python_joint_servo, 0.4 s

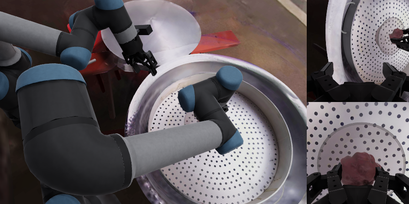R joints -196 -67 97 -119 -90 -69, 616 -343 113, -2 1 -100, 79 -61 -2, 51. L joints -224 -80 101 -135 -104 -63, 503 -82 261, 12 -44 -89, 24 -86 46, 85. Camera 228 -459 864, 31 37 -88, 77 -64 0
right.servo_j([-3.422, -1.172, 1.689, -2.073, -1.572, -1.196])
right.gripper.move(0.051)
left.servo_j([-3.917, -1.393, 1.763, -2.357, -1.808, -1.093])
left.gripper.move(0.085)

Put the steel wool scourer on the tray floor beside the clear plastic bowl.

right.servo_j([-3.435, -1.178, 1.679, -2.062, -1.573, -1.210])
right.gripper.move(0.010)
